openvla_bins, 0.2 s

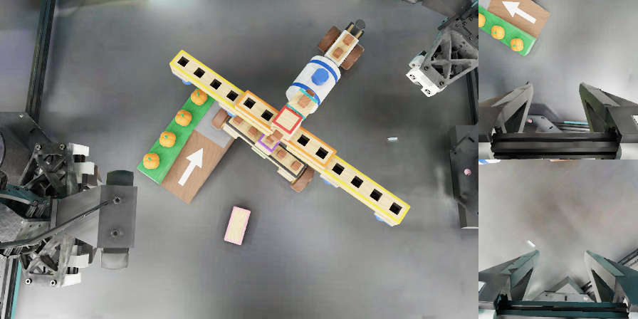R 300 -152 667, -12 11 99, 68 -71 16, 49. L -184 68 531, 21 12 97, -2 99 -12, 49. Camera 774, -4 -25 -97

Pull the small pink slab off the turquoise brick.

128 128 128 128 128 128 208 93 123 113 116 145 188 209
